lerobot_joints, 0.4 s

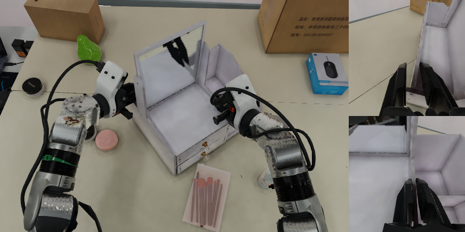R joints -51 -25 10 16 22 43 26, 436 -62 125, 72 57 -40, 61 -79 -1, 5. L joints -57 36 -14 32 -26 34 -37, 451 121 127, 71 -57 -42, -62 -78 2, 17. Camera 64 12 668, 51 3 -86, 6 -100 0
{"right_j1.pos": -51.0, "right_j2.pos": -25.4, "right_j3.pos": 10.3, "right_j4.pos": 16.0, "right_j5.pos": 22.4, "right_j6.pos": 43.0, "right_j7.pos": 25.7, "right_grip.pos": 6, "left_j1.pos": -57.1, "left_j2.pos": 35.8, "left_j3.pos": -13.7, "left_j4.pos": 32.4, "left_j5.pos": -25.6, "left_j6.pos": 33.9, "left_j7.pos": -37.1, "left_grip.pos": 21}

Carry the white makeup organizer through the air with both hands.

{"right_j1.pos": -49.5, "right_j2.pos": -24.6, "right_j3.pos": 10.4, "right_j4.pos": 17.5, "right_j5.pos": 21.7, "right_j6.pos": 38.5, "right_j7.pos": 25.6, "right_grip.pos": 0, "left_j1.pos": -55.6, "left_j2.pos": 35.4, "left_j3.pos": -13.7, "left_j4.pos": 32.5, "left_j5.pos": -25.3, "left_j6.pos": 31.1, "left_j7.pos": -36.6, "left_grip.pos": 0}
